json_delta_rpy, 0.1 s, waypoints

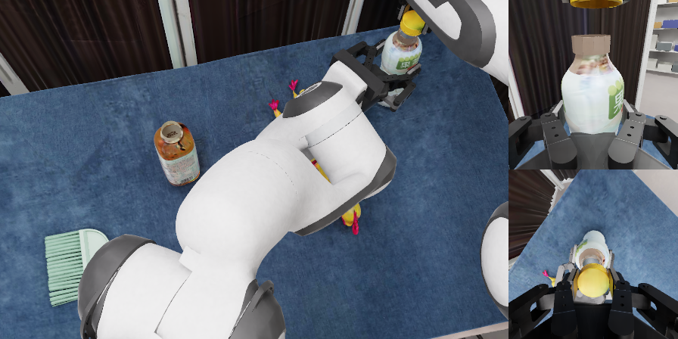R 690 -340 255, 0 0 -100, -72 -69 0, 36. L 692 -341 131, 55 -82 -17, -83 -56 0, 61. Camera 153 3 1038, 37 -6 -93, -15 -99 0

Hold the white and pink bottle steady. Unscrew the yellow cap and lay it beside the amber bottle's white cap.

{"right": {"position": {"x": -0.8, "y": -0.4, "z": 1.0}, "rotation": {"roll": 0.0, "pitch": -0.3, "yaw": -0.8}, "grip": 0.00}, "left": {"position": {"x": -0.4, "y": 0.0, "z": -0.2}, "rotation": {"roll": 0.5, "pitch": 0.5, "yaw": 0.1}, "grip": 0.25}}
